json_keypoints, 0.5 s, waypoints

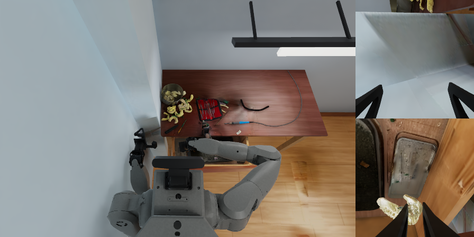R 400 -22 -23, 16 24 -96, -23 95 20, 19. L 443 248 126, 92 -1 -39, -39 1 -92, 89. Camera 5 -11 1278, 43 2 -90, 2 -100 -2
{"right": {"points": [380.8, -50.9, 92.2, 404.5, -41.1, -26.6, 395.3, -3.7, -18.9]}, "left": {"points": [332.0, 249.3, 172.2, 421.4, 248.3, 75.2, 463.8, 246.8, 175.9]}}

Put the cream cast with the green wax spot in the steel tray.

{"right": {"points": [389.2, -37.6, 34.0, 409.0, -14.8, -82.6, 404.6, 4.1, -77.9]}, "left": {"points": [332.0, 249.3, 172.2, 421.4, 248.3, 75.3, 463.8, 246.8, 175.9]}}
